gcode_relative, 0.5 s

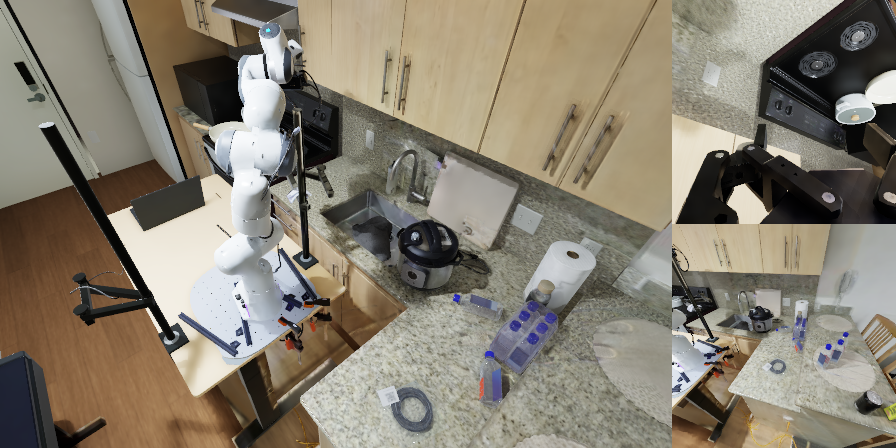R 507 419 841, 50 40 -77, -67 74 -5, 88. Camera -324 -783 1353, 50 56 -66, 74 -67 0

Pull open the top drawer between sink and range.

G91 G1 X13.6 Y126.9 Z-123.5 A-21.3 B-17.7 C10.3 S88.2
